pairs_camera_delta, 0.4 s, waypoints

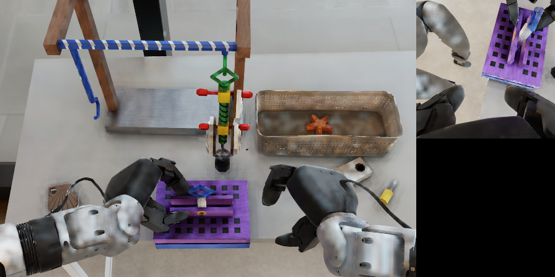R 96 115 664, -54 54 65, -25 -83 50, 47, tips -23 70 126, -21 125 118, -53 60 57. L -39 102 712, 66 43 62, 2 -83 56, 25, tips 2 66 127, 2 99 131, 42 40 58. Camera 702, -2 -55 -83

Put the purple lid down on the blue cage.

R: position x=+0 y=+0 z=+0 grip=+6 thumb thumb_x=+0 thumb_y=+0 thumb_z=+0 index index_x=+0 index_y=+0 index_z=+0 middle middle_x=+0 middle_y=+0 middle_z=+0 | L: position x=+2 y=+2 z=+2 rotation rx=-0.1 ry=+0.2 rz=+0.0 grip=-25 thumb thumb_x=+0 thumb_y=+0 thumb_z=+0
